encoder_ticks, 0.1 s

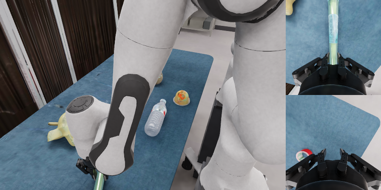R joints -16 0 -15 -134 0 134 -7, 430 -510 195, -1 0 -100, -93 -36 1, 50. L joints 21 13 0 -151 1 163 43, 394 401 32, -2 0 -100, -93 -36 2, 27. Camera 118 671 662, 31 -73 -61, -92 -39 0
1863,2045,1882,519,2044,3573,1973,50,2285,2195,2052,332,2062,3902,2542,27

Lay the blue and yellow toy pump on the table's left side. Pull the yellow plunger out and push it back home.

1859,2053,1886,529,2047,3570,1972,50,2288,2192,2044,321,2055,3919,2553,0
